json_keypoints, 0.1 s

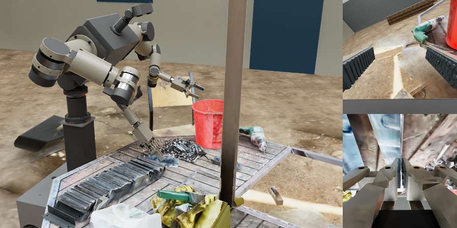R 349 -125 29, 62 4 -78, -7 100 0, 2. L 370 464 172, 94 3 -34, -9 -94 -32, 76. Camera 966 -1674 852, -32 88 -34, 94 34 0
{"right": {"points": [274.9, -129.4, 122.9, 349.9, -135.6, 28.8, 348.4, -113.5, 28.8]}, "left": {"points": [257.4, 460.5, 212.8, 366.0, 419.4, 156.0, 374.2, 509.5, 187.0]}}

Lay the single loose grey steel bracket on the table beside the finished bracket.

{"right": {"points": [274.9, -129.4, 126.6, 349.8, -134.6, 32.5, 348.5, -114.7, 32.5]}}
